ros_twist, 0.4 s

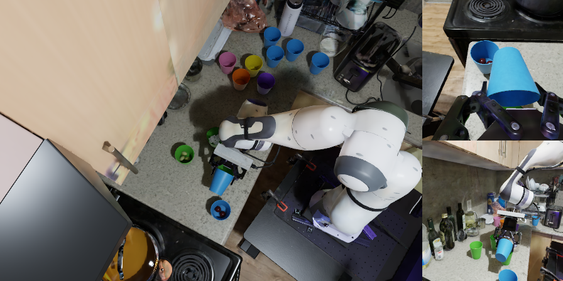R 391 179 130, -13 69 -72, 98 19 1, 78. Camera 285 389 1424, 17 -22 -96, -79 -61 0

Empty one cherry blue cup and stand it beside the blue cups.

twist: {linear: {x: 0.005, y: -0.022, z: 0.010}, angular: {x: 0.71, y: 0.13, z: 0.00}}
gripper: {position: 0.038}
